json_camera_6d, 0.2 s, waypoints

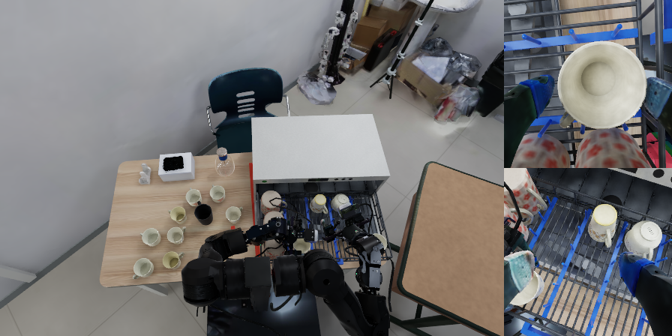R 282 173 1023, -28 -30 91, 92 -34 18, 70. L 190 294 1124, 52 47 71, -11 87 -49, 76. Camera 1263, -2 -49 -87
{"right": {"position": [0.282, 0.173, 1.023], "rotation": [-0.257, -0.890, -0.376, 0.924, -0.341, 0.176], "gripper": 0.070}, "left": {"position": [0.190, 0.294, 1.124], "rotation": [0.848, -0.175, -0.501, -0.110, 0.865, -0.489], "gripper": 0.076}}

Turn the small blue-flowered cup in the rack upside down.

{"right": {"position": [0.282, 0.172, 1.023], "rotation": [-0.256, -0.890, -0.377, 0.924, -0.340, 0.175], "gripper": 0.071}, "left": {"position": [0.190, 0.295, 1.124], "rotation": [0.852, -0.172, -0.495, -0.112, 0.863, -0.492], "gripper": 0.076}}
